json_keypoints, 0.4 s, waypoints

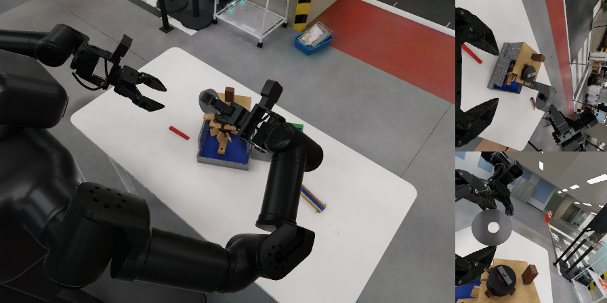R 480 -10 270, 13 95 -29, 49 -31 -81, 74. L 428 119 224, 49 -66 -56, -70 -69 20, 87. Camera 17 -490 976, 42 37 -83, 65 -76 -1
{"right": {"points": [465.3, -124.3, 304.7, 457.1, 4.3, 308.6, 503.5, -25.0, 231.9]}, "left": {"points": [369.0, 198.3, 291.7, 390.8, 82.0, 234.7, 465.5, 155.3, 213.6]}}

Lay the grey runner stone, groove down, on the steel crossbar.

{"right": {"points": [491.1, -114.7, 315.8, 481.9, 1.4, 276.7, 516.9, -19.3, 242.8]}, "left": {"points": [368.2, 205.2, 278.3, 394.0, 102.0, 201.3, 470.4, 176.3, 201.1]}}
